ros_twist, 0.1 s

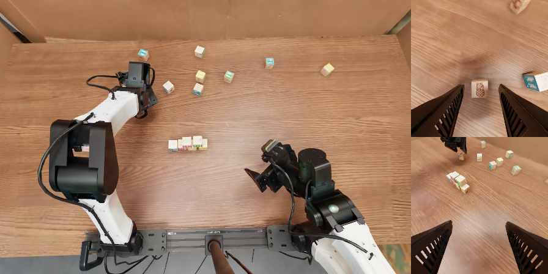R 218 -131 122, 57 51 -64, 66 -75 0, 94. L 469 252 46, 45 23 -86, 47 -88 1, 56. Camera 66 33 790, 32 -1 -95, -3 -100 0

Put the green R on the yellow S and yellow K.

right_twist: {linear: {x: 0.000, y: 0.000, z: 0.000}, angular: {x: 0.00, y: 0.00, z: 0.00}}
right_gripper: {position: 0.094}
left_twist: {linear: {x: 0.000, y: -0.001, z: -0.044}, angular: {x: 0.00, y: 0.00, z: 0.00}}
left_gripper: {position: 0.056}
